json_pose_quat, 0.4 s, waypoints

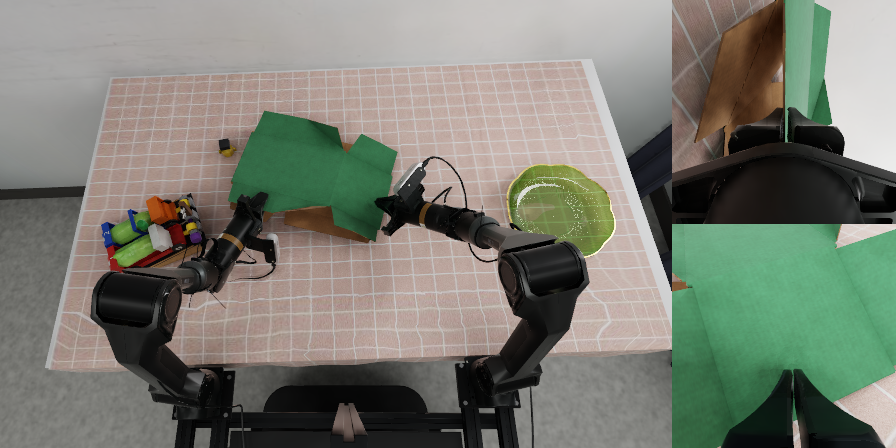R 391 -103 46, 51 65 -57, 78 -63 -2, 0. L 397 170 82, 87 -39 -30, 28 -10 95, 3. Camera -6 1 915, 37 0 -93, -4 -100 -2
{"right": {"position": [0.391, -0.103, 0.046], "rotation": [0.209, -0.802, -0.378, -0.414], "gripper": 0.000}, "left": {"position": [0.397, 0.170, 0.082], "rotation": [0.502, 0.671, 0.446, 0.314], "gripper": 0.003}}

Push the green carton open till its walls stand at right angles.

{"right": {"position": [0.397, -0.097, 0.039], "rotation": [0.200, -0.799, -0.383, -0.417], "gripper": 0.001}, "left": {"position": [0.388, 0.155, 0.106], "rotation": [0.503, 0.668, 0.447, 0.318], "gripper": 0.000}}
